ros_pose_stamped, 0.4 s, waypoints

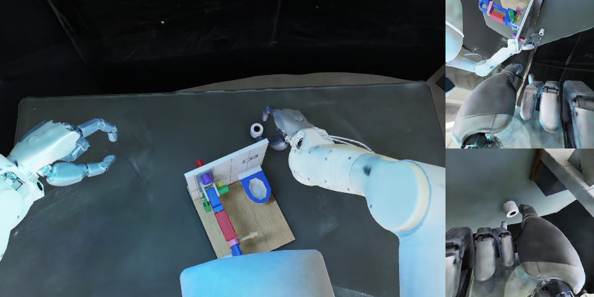R 574 -87 38, 18 45 -87, -93 36 -1, 49, tips -47 -66 201, -43 -123 200, -20 -77 98, -1 -80 91, 17 -86 81. L 437 244 335, 10 -72 -68, 97 -9 23, 26, tips -46 81 195, -44 114 195, -20 75 101, 1 78 94, 18 84 83. Camera 176 51 1037, 33 -2 -94, -6 -100 0
right_pose: {position: {x: 0.5745, y: -0.0873, z: 0.0376}, orientation: {x: -0.548, y: 0.797, z: 0.140, w: 0.211}}
right_gripper: {position: 0.0485}
right_thumb: {thumb_x: -0.0473, thumb_y: -0.0664, thumb_z: 0.2011}
right_index: {index_x: -0.0430, index_y: -0.1228, index_z: 0.2001}
right_middle: {middle_x: -0.0204, middle_y: -0.0771, middle_z: 0.0980}
right_ring: {ring_x: -0.0007, ring_y: -0.0801, ring_z: 0.0912}
right_little: {little_x: 0.0169, little_y: -0.0863, little_z: 0.0809}
left_pose: {position: {x: 0.4366, y: 0.2435, z: 0.3350}, orientation: {x: 0.707, y: 0.584, z: -0.210, w: 0.337}}
left_gripper: {position: 0.0260}
left_thumb: {thumb_x: -0.0456, thumb_y: 0.0805, thumb_z: 0.1953}
left_index: {index_x: -0.0439, index_y: 0.1137, index_z: 0.1950}
left_middle: {middle_x: -0.0203, middle_y: 0.0753, middle_z: 0.1007}
left_ring: {ring_x: 0.0006, ring_y: 0.0776, ring_z: 0.0945}
left_little: {little_x: 0.0183, little_y: 0.0837, little_z: 0.0826}

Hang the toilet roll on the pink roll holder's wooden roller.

right_pose: {position: {x: 0.5757, y: -0.0827, z: 0.0278}, orientation: {x: -0.550, y: 0.796, z: 0.139, w: 0.210}}
right_gripper: {position: 0.0512}
right_thumb: {thumb_x: -0.0468, thumb_y: -0.0674, thumb_z: 0.2009}
right_index: {index_x: -0.0429, index_y: -0.1227, index_z: 0.2001}
right_middle: {middle_x: -0.0203, middle_y: -0.0769, middle_z: 0.0982}
right_ring: {ring_x: -0.0006, ring_y: -0.0800, ring_z: 0.0913}
left_pose: {position: {x: 0.4369, y: 0.2434, z: 0.3349}, orientation: {x: 0.706, y: 0.586, z: -0.211, w: 0.337}}
left_gripper: {position: 0.0286}
left_thumb: {thumb_x: -0.0451, thumb_y: 0.0813, thumb_z: 0.1950}
left_index: {index_x: -0.0435, index_y: 0.1128, index_z: 0.1946}
left_ring: {ring_x: 0.0005, ring_y: 0.0777, ring_z: 0.0943}
